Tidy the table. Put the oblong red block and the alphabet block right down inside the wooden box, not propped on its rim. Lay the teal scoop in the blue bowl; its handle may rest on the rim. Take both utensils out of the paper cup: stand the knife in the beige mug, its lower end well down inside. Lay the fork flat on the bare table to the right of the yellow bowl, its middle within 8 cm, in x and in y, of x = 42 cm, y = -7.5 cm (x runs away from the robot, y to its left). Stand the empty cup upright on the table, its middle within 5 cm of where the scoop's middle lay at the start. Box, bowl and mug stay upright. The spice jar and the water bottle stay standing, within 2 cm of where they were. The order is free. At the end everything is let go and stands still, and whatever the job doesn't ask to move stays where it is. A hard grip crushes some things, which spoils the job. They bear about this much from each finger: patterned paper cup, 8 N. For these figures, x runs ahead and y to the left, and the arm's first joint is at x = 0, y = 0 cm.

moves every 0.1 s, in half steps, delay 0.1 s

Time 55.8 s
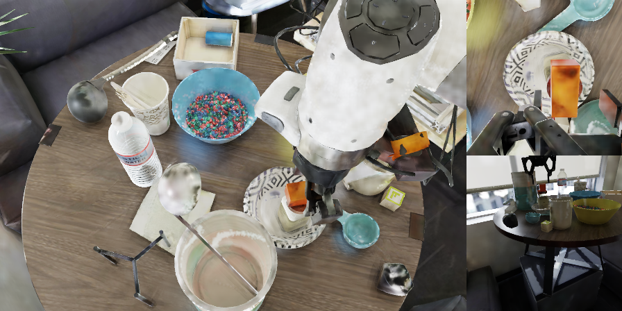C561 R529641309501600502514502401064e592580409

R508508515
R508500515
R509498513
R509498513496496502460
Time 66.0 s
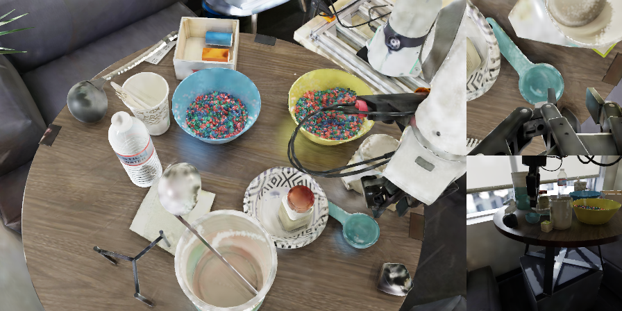C561 R564653305499599488600502504037e608567424

R495482487
R495484489
R497486494
R498492498
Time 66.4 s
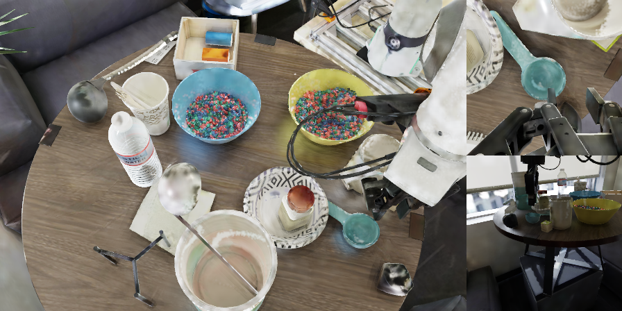C561 R564652304498599487600502505037e608567423

R500496500
hold
hold
hold
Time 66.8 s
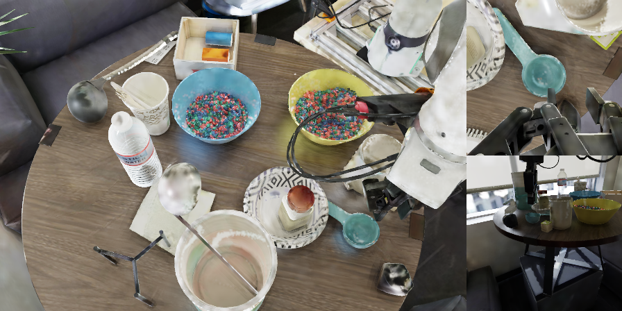C561 R564651304498599488600502506037e608567423

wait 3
R500514502496500500500
R502526502492498499500
R502550500488498499500
R502572500484496498500
R502580500484498498500
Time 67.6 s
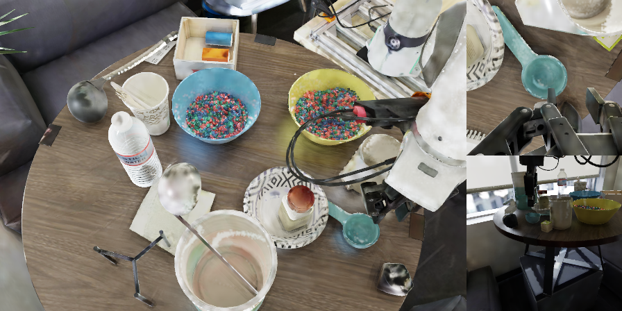C561 R564656303498599486600503508037e607568422

R502578500486498496500
R502562500490500497500
R502546498492500497500
R502526498492502499500
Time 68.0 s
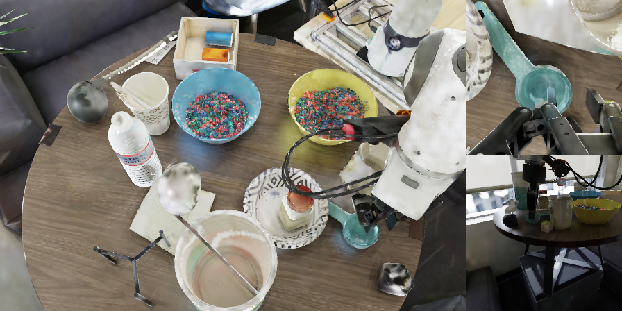C561 R564666302499599484600503509037e607568421

R502514500492502499500
R502506502494502499500
R504504502494502499500
R504502502494502497462
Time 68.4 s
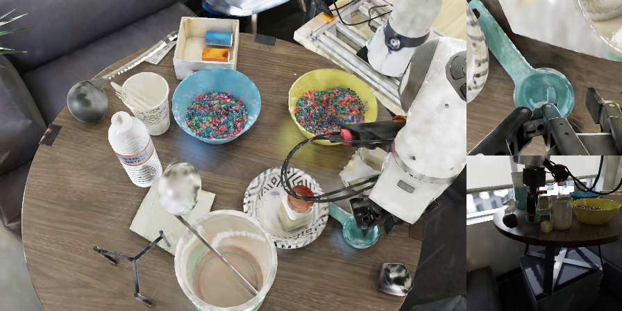C561 R564667302499599483600503509037e606569420

R504502502494502497462
R504502504494502497466
R501500506496500500475
R501498508498500500485
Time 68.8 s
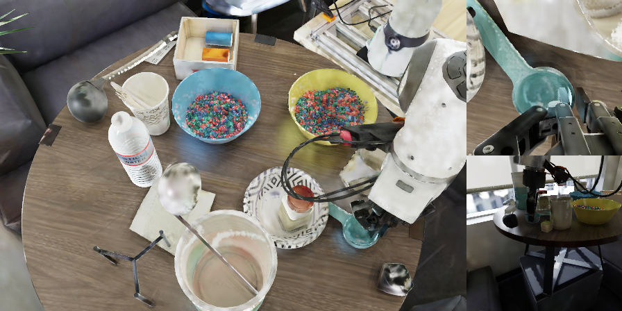C561 R564668301499598481600502508007e606569421

R501496508500500500493
R512488501496500498493
R523482494495500493493
R542470484489500491493
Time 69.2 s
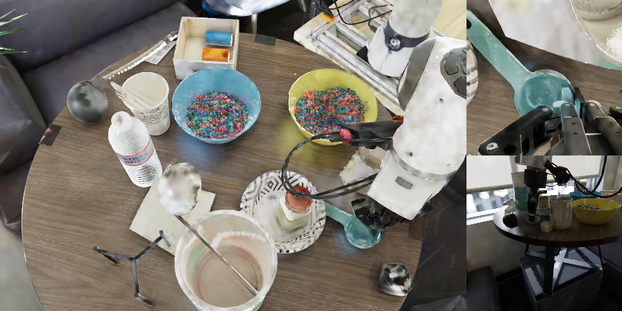C561 R565668302501598479600501508007e607568422

R557460478487498487493
R559446472487498489493
R555434472489498489493
R544412469493500493493
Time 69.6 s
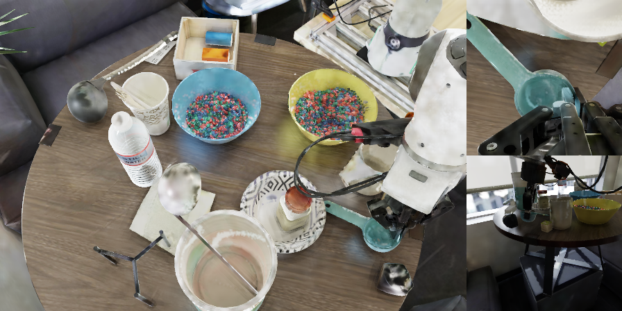C561 R573661298507596472600495508007e609567424

R534396465496500496493
R520384468502504496493
R507382469507508495493
R482384480515518496493
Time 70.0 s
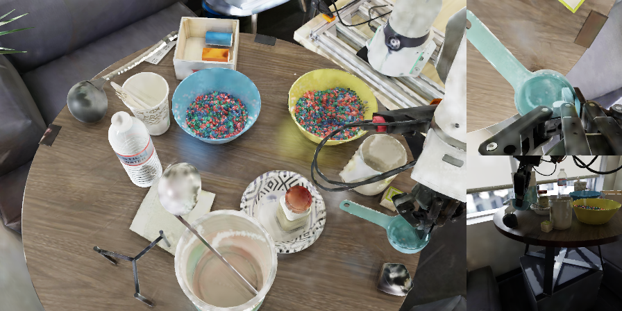C561 R576646295508595469599494508007e611566426

R461388490520528498493
R426406514526538499493
R402424534530544499493
R376456563534550500493
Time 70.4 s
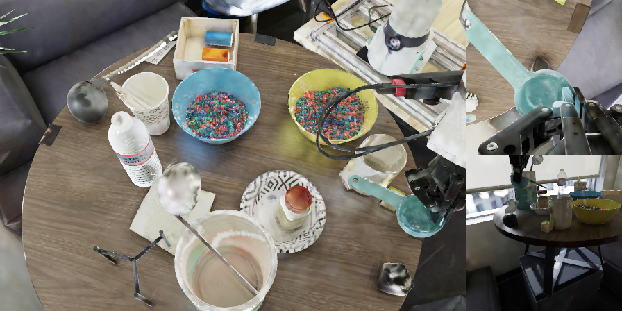C561 R570629298506597476599492494007e610566427

R360478585536556500493
R352500603536558500493
R351510615536558500493
R354518621536556500493
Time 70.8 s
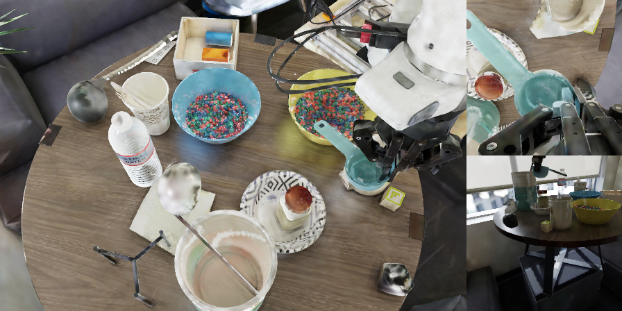C561 R550627315503599490594494467007e606566426

R356520623538556500493
R356526621538556500493
R357532617538556500493
R355540611538556500493
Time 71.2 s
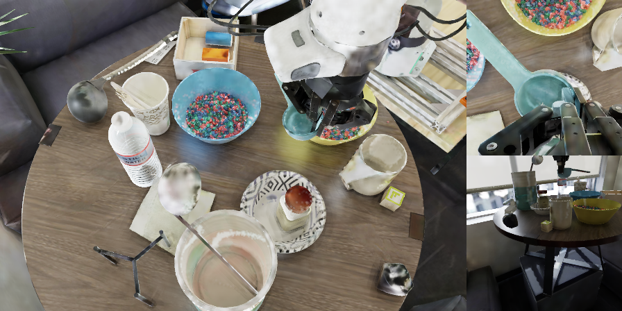C561 R529630336504600505583499444007e601568426

R354548605538556502493
R358554589536554502493
R363560576536552502493
R380560553534546502493
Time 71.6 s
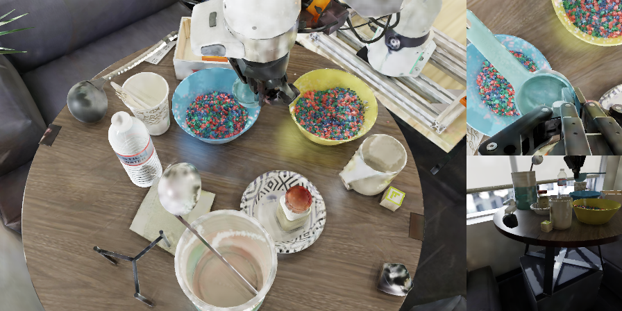C561 R510638353509598517566507425007e592573422

R393558537532540503493
R420546517526530505493
R439534505522524504493
R462516498518516504493
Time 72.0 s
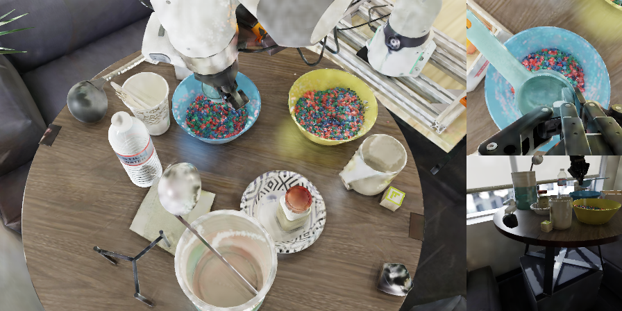C561 R498647359513596524555513417007e583580416

R476504495513512505493
R482496496511508505493
R488494499511508505493
R490496501512508503493
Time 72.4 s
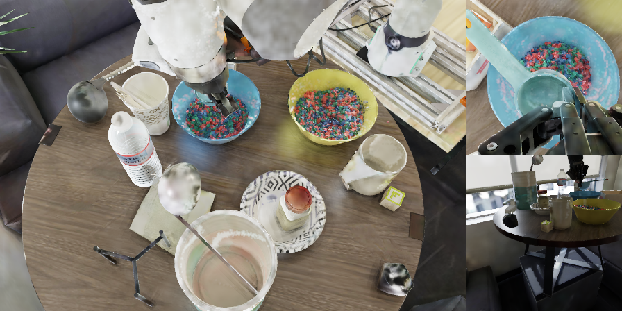C561 R496647358513596525553515416007e580584414

R490500501512508503493
R488500497510506505493
R489498495506502505493
R491490493
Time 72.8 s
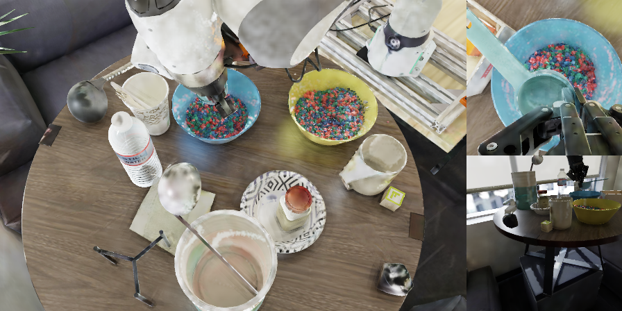C561 R495649359514594530550519416007e579586412

R497486494
R498488496
R500492500
hold
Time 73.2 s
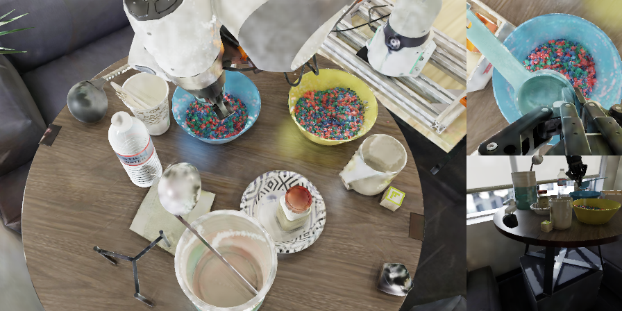C561 R494647358512595530550520416007e578587411

R502502502
R504502502
R504502502
R504502504
R504502502
R504502502
R504502502
R504502502
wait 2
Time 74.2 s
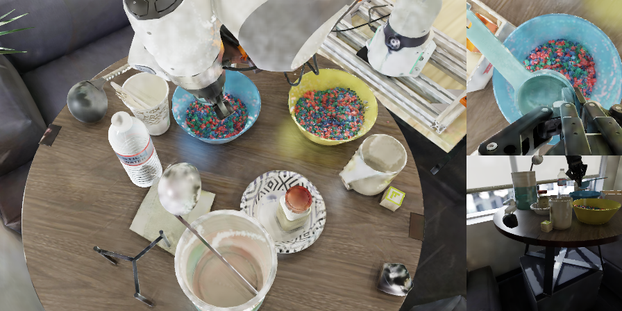C561 R494648358513595530550520416007e578587411

hold
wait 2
R500508500
R500520500
R498546500
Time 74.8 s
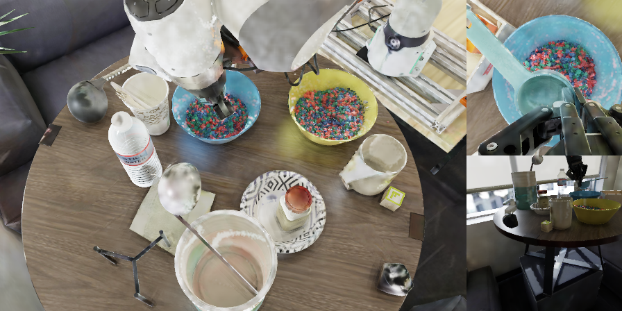C561 R495648359513594530550520416007e578587411

R498566500
R498572500
R500570500
R500552500
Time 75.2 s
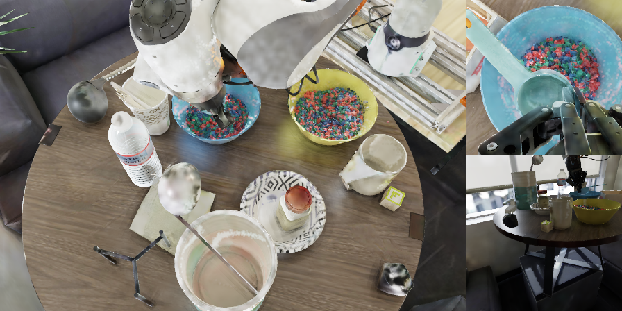C561 R494658359513594531551520416007e579587412

R500538500
R500520498
R498508496
R498500496
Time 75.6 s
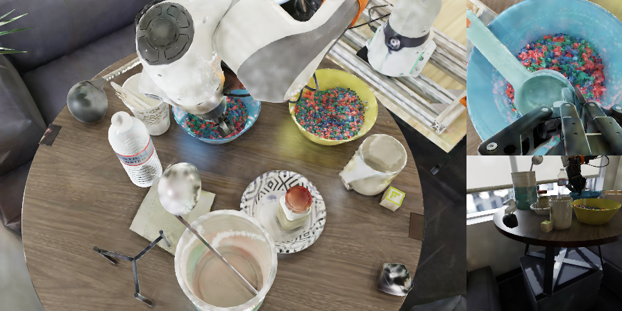C561 R495663359514594531552520417007e579586412

R498498496
R496498496
R496500496
R496500496498504504518
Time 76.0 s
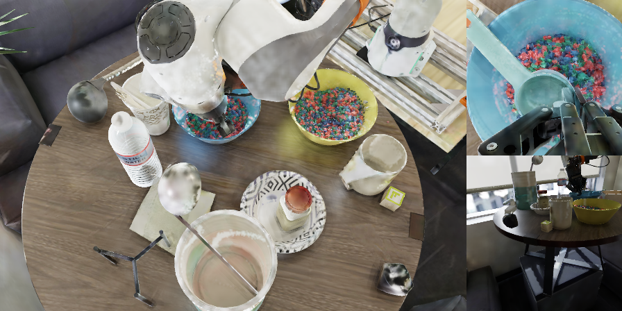C561 R495663359513594530551520416006e579586412

R498500496498504502518
R500488498498502500517
R500474498500500500508
R490442499495502506500
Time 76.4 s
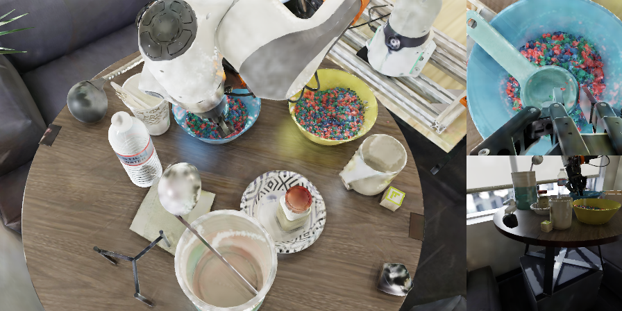C561 R494662359512595529550520416025e580585413

R480412500491502509500
R441384504477504530500
R407370506465506546500
R382368511455508560500
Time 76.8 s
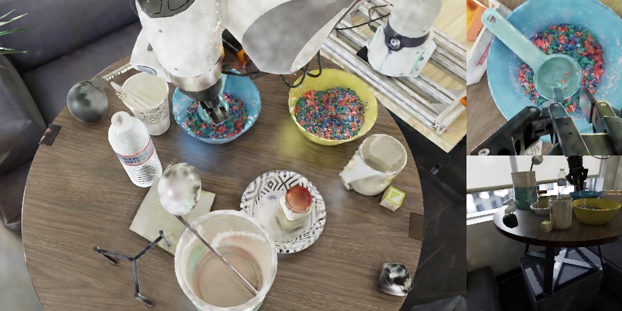C561 R486648358499598519546517413025e583580417

R377376521451510565500
R379408525453508563540
R383438525455508560540
R399474521462506550540
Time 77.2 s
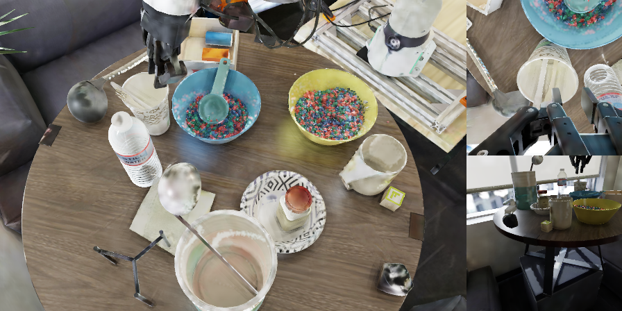C561 R465629360465593493537507407037e589572427

R412496517469504541532
R439506509481502528523
R457508503486502519514
R478502498493500509505
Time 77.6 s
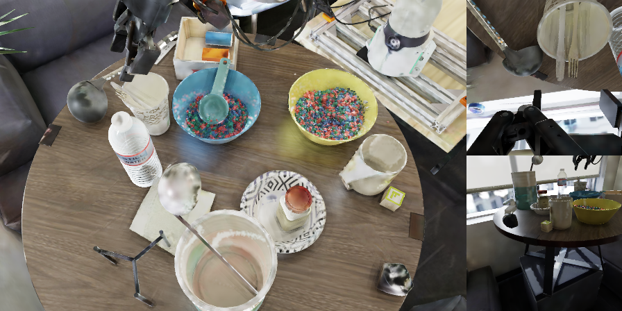C561 R453629363448583483533501406070e591570431

R489498495495498506500
R494496495
R496498498
hold
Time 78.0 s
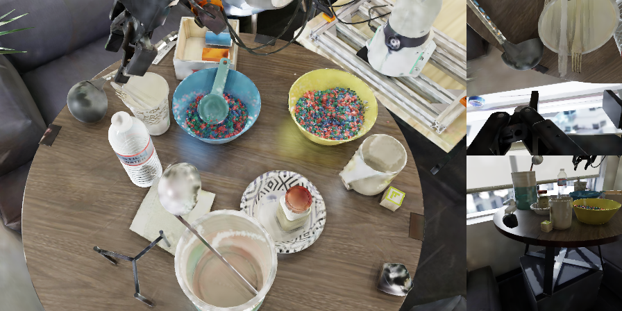C561 R452629362445582481533500406069e591570431

hold
R496500498
R496500496
R496500496
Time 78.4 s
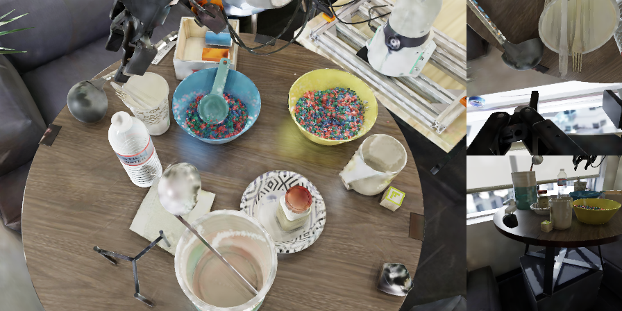C561 R452629363446582481533499405069e591570432

R496498496
R496498498
R496498498
R496498498
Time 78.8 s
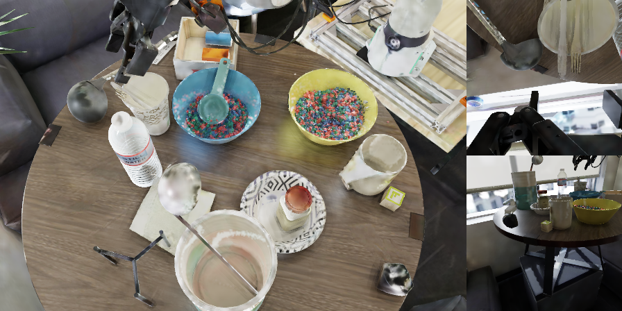C561 R452629362446582480534500406069e591570432

R496498498
R496498500
hold
hold
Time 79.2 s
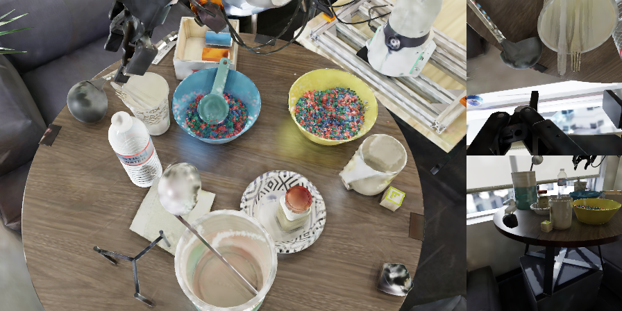C561 R452628362446582480534500406069e591570432

hold
R498504500
R498504500
R498504500
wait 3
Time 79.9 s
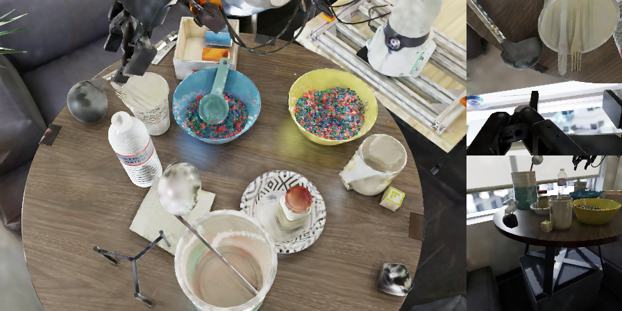C561 R451629362446582480534500406069e590570431

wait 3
R498504500500508500500
R496510502500514500500
R490524501500528500500
R482536502502540500500
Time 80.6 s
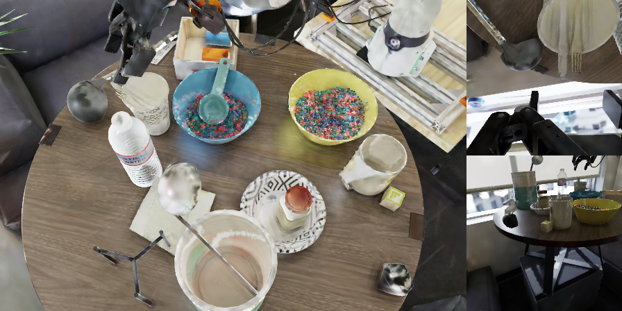C561 R451630362446582482530499405069e590571430

R476542499502538502500
R470544497502532502500
R472536499502522502500
R474526501504516504500
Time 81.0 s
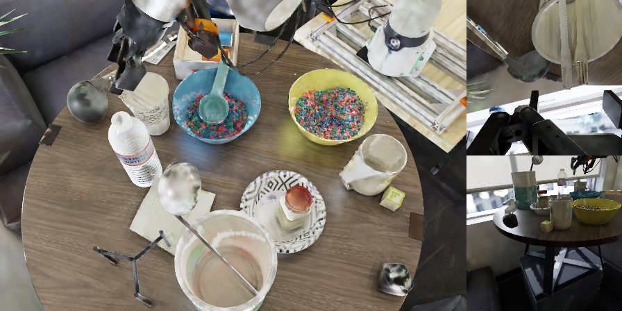C561 R448637362445583491515499401069e587573427

R482512502504510504500
R488502501502508504500
R494496499502506504500
R498494502502504504500
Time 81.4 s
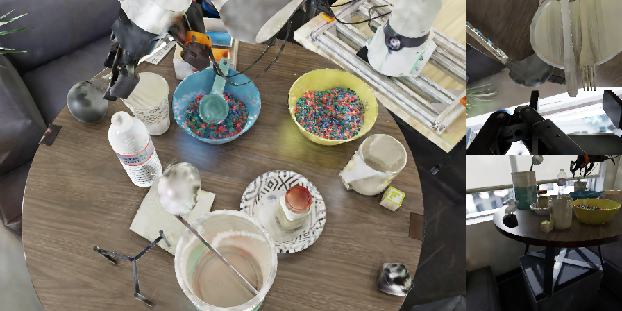C561 R446639362445583492512499401069e585575424

R500494502
R500496502
hold
hold
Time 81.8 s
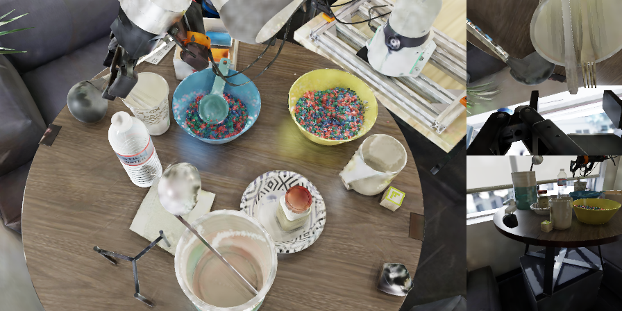C561 R446639362444582494511500401069e585575424

hold
hold
hold
hold
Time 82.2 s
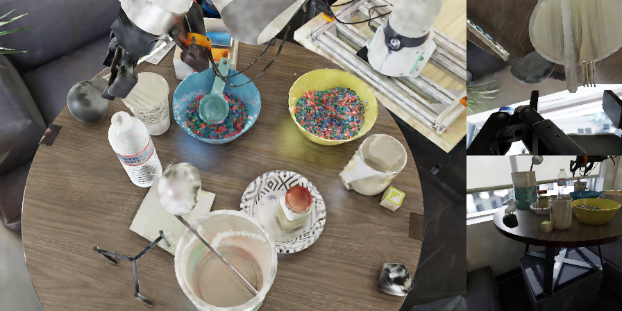C561 R446638362443582494511500401069e586575424

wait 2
R500500500500500500460
R500500502500500500460
R500500502500500500460
R500500500500500500460
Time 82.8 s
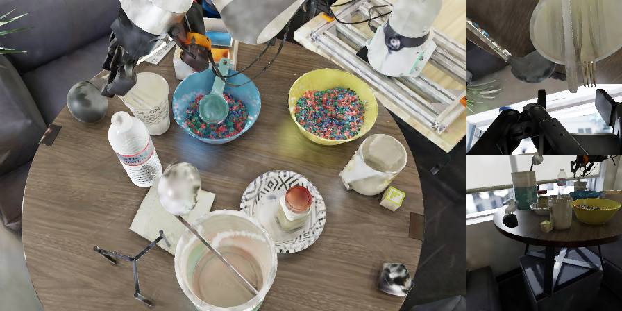C561 R446638362443582494511500401046e586575424

R500500500500500500460
R500500500500500500463
R500500500500500500472
R500500500500500500482
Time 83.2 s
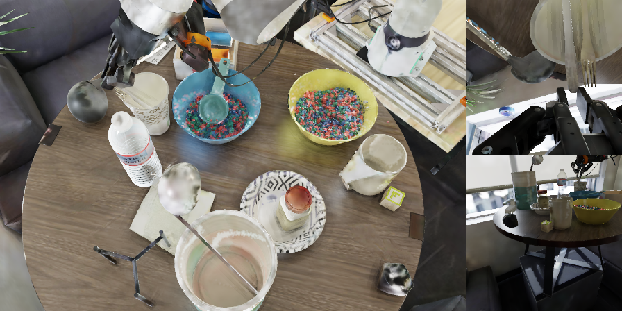C561 R446638362443582494511500401008e586575424

R500500500500500500491
R500500500500500500492
R494488499500500500492
R490476499500500502492
R476444495497500506492
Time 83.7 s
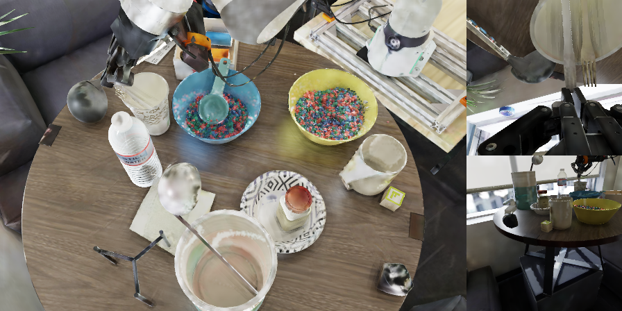C561 R445638362443582494511500401008e586575424

R465414492497500508492
R461388490496500514492
R459374489496500516492
R467368492496498520492
